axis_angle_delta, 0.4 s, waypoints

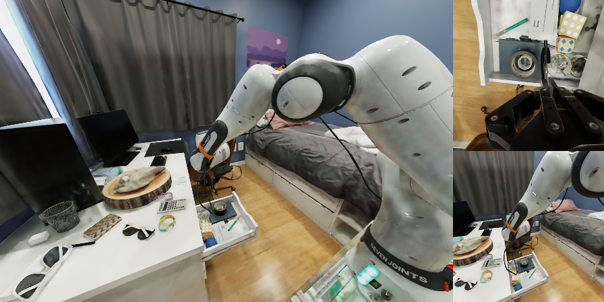R 595 288 29, 5 -9 -99, -1 100 -9, 7. Camera 1 476 523, 83 -40 -39, -44 -90 -1

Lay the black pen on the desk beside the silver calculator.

position: 4.0 9.2 1.4; rotation: 0.67 0.20 0.72 9.6; gripper: 0.0
